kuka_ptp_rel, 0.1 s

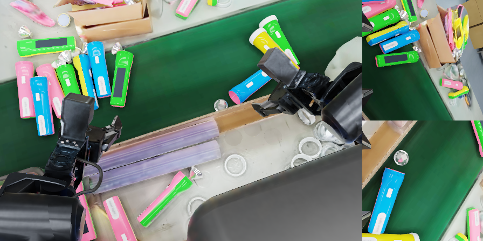R joints 8 -35 15 -127 -9 73 17, 378 -234 111, 47 21 -86, 57 -81 11, 83. L joints 9 29 -11 -137 15 68 -9, 416 169 201, 68 -33 -66, -52 -85 -12, 77. Camera 137 71 916, 28 -10 -95, -32 -95 0

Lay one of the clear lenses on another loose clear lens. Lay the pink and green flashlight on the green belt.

R: PTP_REL {A1 -0.90, A2 -1.47, A3 1.66, A4 -0.18, A5 0.02, A6 0.75, A7 0.77}
R: GRIP(77.8)
L: PTP_REL {A1 -0.19, A2 0.66, A3 -1.41, A4 -0.80, A5 -0.01, A6 1.92, A7 -0.01}
L: GRIP(71.7)
